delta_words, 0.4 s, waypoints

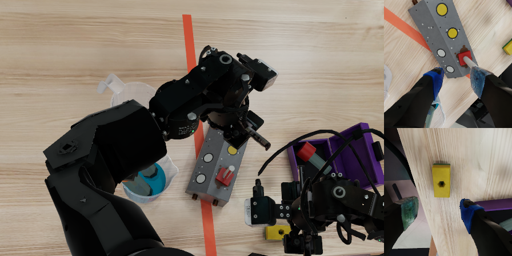R 316 796 169, 4 100 1, 2 -2 100, 45. L 195 718 306, 29 96 3, 70 -19 -69, 30. Camera 865, 17 91 39, 98 -18 0

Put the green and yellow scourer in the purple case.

R left 4 down 7 near 3 tipnear 1 ccw 1 open 1 L right 0 tipaway 0 open 1
